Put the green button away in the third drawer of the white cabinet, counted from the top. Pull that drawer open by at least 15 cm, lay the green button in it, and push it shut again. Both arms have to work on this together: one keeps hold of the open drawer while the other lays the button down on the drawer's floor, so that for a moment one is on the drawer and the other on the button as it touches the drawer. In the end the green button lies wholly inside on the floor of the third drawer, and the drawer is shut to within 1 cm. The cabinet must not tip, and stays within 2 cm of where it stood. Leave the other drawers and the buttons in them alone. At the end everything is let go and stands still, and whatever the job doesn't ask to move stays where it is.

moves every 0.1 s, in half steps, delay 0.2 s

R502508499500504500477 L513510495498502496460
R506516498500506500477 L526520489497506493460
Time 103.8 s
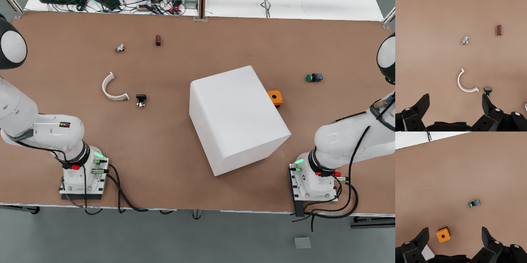C566 R647644464502600505597499477090e639598345 L387645464497600500600503500089e377598348

R511536495499514503478 L558544474493512483460
R519552494499520503495 L587564460490518476460
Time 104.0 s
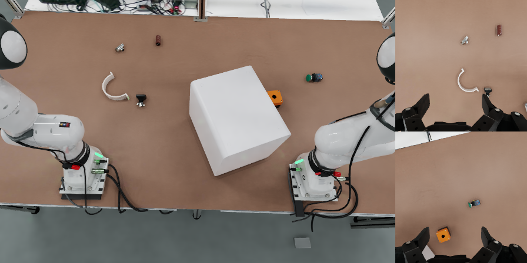C566 R647645464502600505597499477072e639598345 L388646464497600500600503500072e378598348

R527574491498530505500 L612586447487522469476
R531590487498536505500 L628596437486526465483
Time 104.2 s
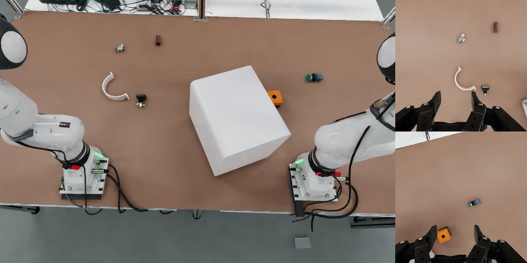C566 R648648464502600504596499473067e639598345 L393650462502600496600497497049e378598348

R534604482499542507500 L633602430486528460500
R532610478499546507500 L634600426488528460500
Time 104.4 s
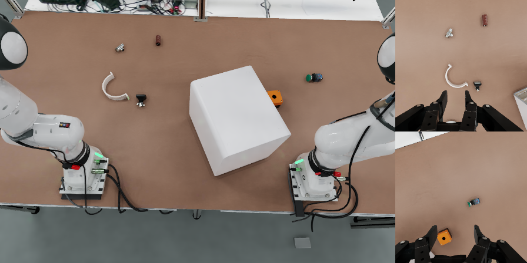C566 R651654464502600502594499466067e640598345 L403657459511599491599488491032e378598348

R531612474499546509500 L631600425488528460500
R530612473500548511500 L630598423488526460500
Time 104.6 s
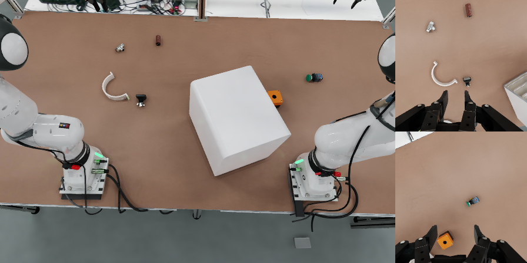C566 R654663464502600501590498456067e640598345 L414666454520597484596478485032e379598348

R527610472500548511500 L630596423488526460500
R529608471500548511500 L632598426488526460500
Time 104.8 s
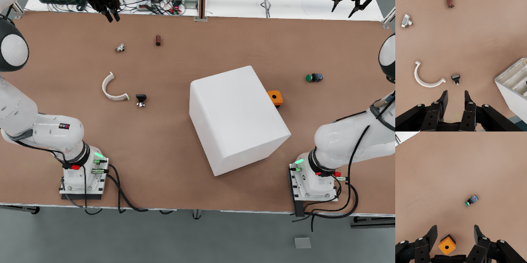C566 R657672463501600500584499446067e641598344 L425673449528593478592467479032e379598347

R528608473498548512500 L632600433488526460500
R528610478498550512500 L635604438485526459500
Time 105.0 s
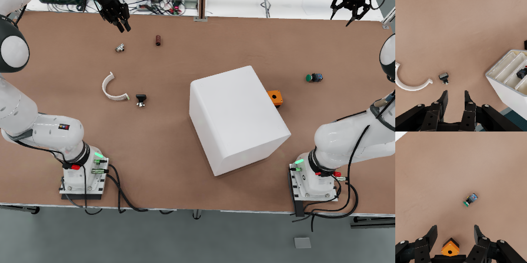C566 R660681461500600499577500436067e641598344 L435680442536589472587457475032e380598348

R529612482498550512500 L636604442485526459500
R531614485499550509500 L637606444485526459500
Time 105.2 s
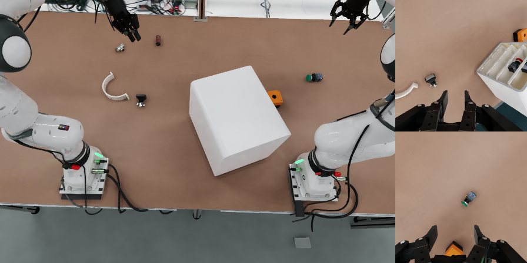C566 R663690459498600498569500428067e642598345 L445688437543584465580447471032e381599351

R531614487499550509500 L637604444485526459500
R530614488499548509500 L638602446485526459500
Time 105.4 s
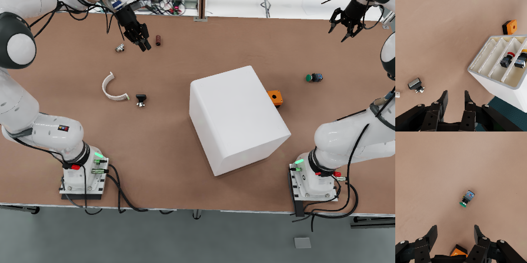C566 R666699458496600498560501420067e643599347 L455696432548577458572438468032e383600356

R530612488497548510500 L638602446485524459500
R531612487497550510500 L640600447483524459500
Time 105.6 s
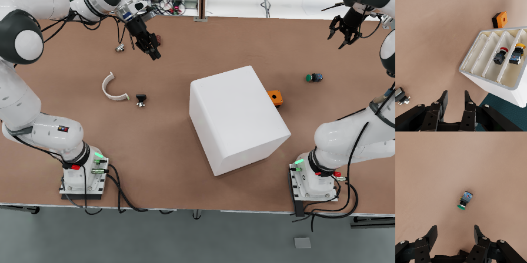C566 R669708457494600498550501413067e644599349 L465704427552570451563430466032e386603362

R530606490497548510500 L642598450483524457500
R531602492499546509500 L646596455483524457500
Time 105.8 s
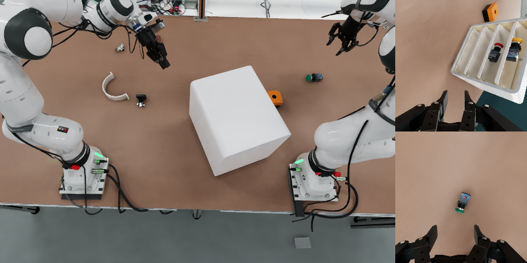C566 R671716455492600497539501408067e645601352 L475713421555562444553422466032e389607369

R526590494499540507500 L645594462484524457500
R524580495500536506500 L642592466485522459500
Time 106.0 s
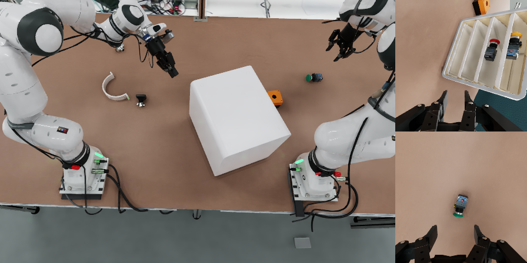C566 R674725454490599497529500404067e646602356 L485720415556554437543416467032e392613377

R517564495500532506500 L626578474487518462500
R514552497500528504500 L611566480486514467500
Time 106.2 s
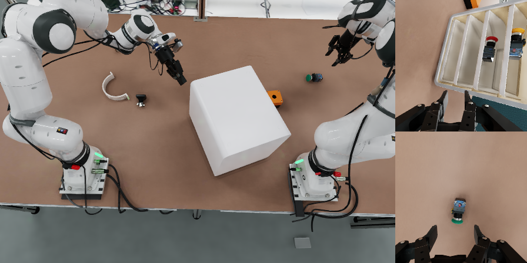C566 R676732454489599497521500402067e647604359 L494728411556546431533411468032e396621385

R510536498500522504500 L585542491489510474500
R506524500502518504500 L564524498493508479500
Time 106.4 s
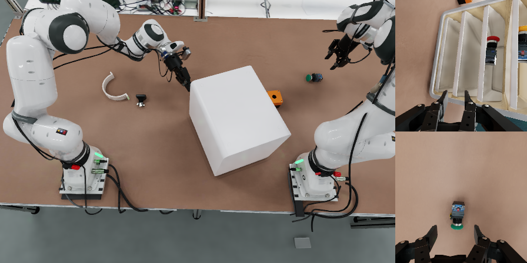C566 R677737453488599497514499401067e648605362 L502734408556539427524408469032e400630391

R503512501503512503500 L540504503496504484500
R501504502503510503500 L522490506497502488500
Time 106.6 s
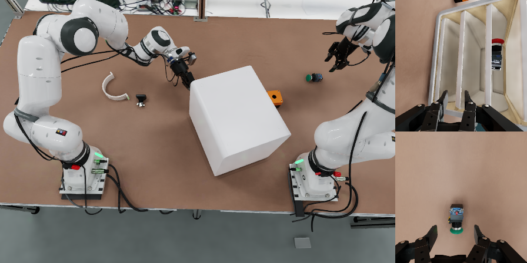C566 R678739453487599497511499401067e648606363 L507739407556535425520406471032e402636395

R500498500503508503500 L511484506499502492500
R498498501503506503500 L508484503500502494500
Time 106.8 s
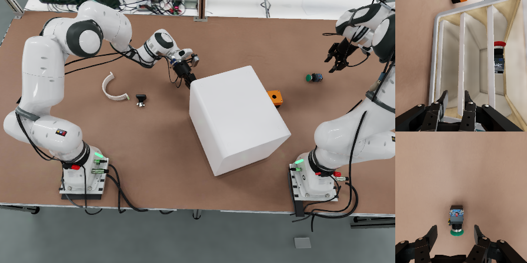C566 R678740453487599498510499400067e648606364 L509740407556533424518406471032e403639396

R500498500503506501500 L505486502500500494500
R498498501503506501500 L504488500
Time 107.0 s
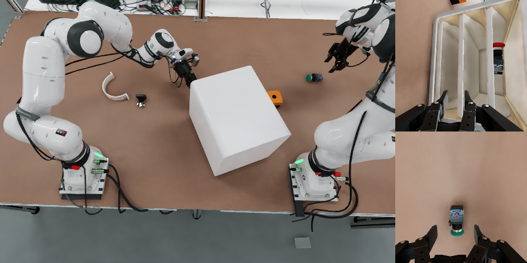C566 R678740453487599498509499400067e648606364 L509739407556533424517406471032e403639396

L504490500
L504492500
